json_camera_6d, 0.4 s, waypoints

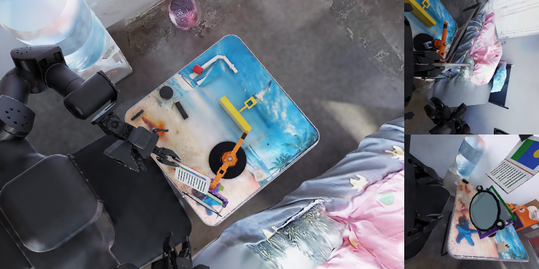R -85 349 1315, -6 -80 60, 72 38 58, 59. L -78 78 1118, 78 49 38, -46 87 -17, 8. Camera 1497, 0 -12 -99
{"right": {"position": [-0.085, 0.349, 1.315], "rotation": [0.689, -0.463, -0.558, 0.723, 0.378, 0.578], "gripper": 0.059}, "left": {"position": [-0.078, 0.078, 1.118], "rotation": [0.420, 0.039, -0.906, -0.456, 0.873, -0.174], "gripper": 0.008}}

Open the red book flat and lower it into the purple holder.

{"right": {"position": [-0.085, 0.349, 1.315], "rotation": [0.688, -0.464, -0.558, 0.723, 0.377, 0.579], "gripper": 0.060}, "left": {"position": [-0.063, 0.098, 1.112], "rotation": [0.431, 0.055, -0.900, -0.455, 0.875, -0.165], "gripper": 0.000}}
